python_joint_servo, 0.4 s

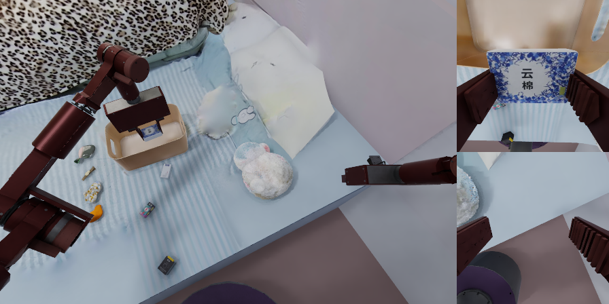R joints 150 -60 -96 -112 32 112 16, 544 -379 200, 34 0 -94, 0 -100 0, 76. L joints -2 90 -52 -57 -33 105 -60, 722 263 178, 0 0 -100, 45 -89 0, 54. Base. Head 0 60. Camera 295 -1 784, 50 0 -87, 0 -100 0
right.servo_j([2.612, -1.050, -1.668, -1.956, 0.567, 1.948, 0.285])
right.gripper.move(0.076)
left.servo_j([-0.035, 1.576, -0.903, -0.993, -0.576, 1.840, -1.043])
left.gripper.move(0.054)
base.move(0.000, 0.000, 0.000)
head.move(0.001, 1.052)

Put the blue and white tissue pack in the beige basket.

left.servo_j([-0.042, 1.580, -0.867, -0.710, -0.582, 1.587, -0.860])
left.gripper.move(0.047)
head.move(0.000, 1.051)
